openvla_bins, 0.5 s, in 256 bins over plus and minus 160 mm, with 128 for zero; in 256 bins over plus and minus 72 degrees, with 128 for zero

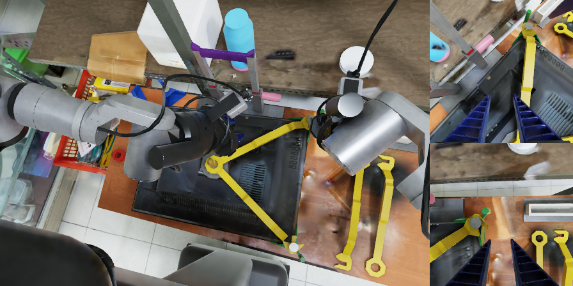R 283 -33 701, 20 -13 97, 97 16 -18, 33. L 57 -37 708, 62 -14 77, 53 80 -28, 38. Camera 854, -20 -25 -95

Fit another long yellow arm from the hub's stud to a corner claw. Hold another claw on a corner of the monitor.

154 180 134 140 126 127 83 79 102 146 125 124 106 93
